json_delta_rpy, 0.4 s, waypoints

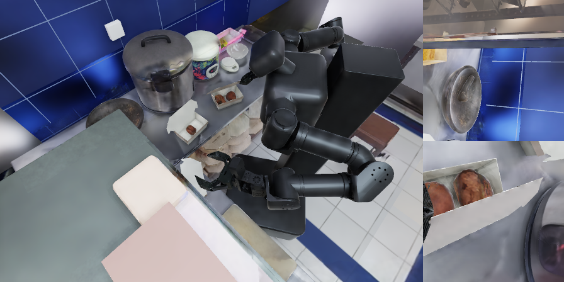R 187 -429 138, 66 24 -71, 34 -94 0, 0. L 268 334 395, 94 -25 -24, -26 -97 3, 95. Camera 121 708 1194, 12 -52 -84, -97 -23 0

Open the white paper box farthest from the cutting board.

{"right": {"position": {"x": 12.4, "y": -14.2, "z": 11.8}, "rotation": {"roll": 0.0, "pitch": 0.0, "yaw": 0.1}}}
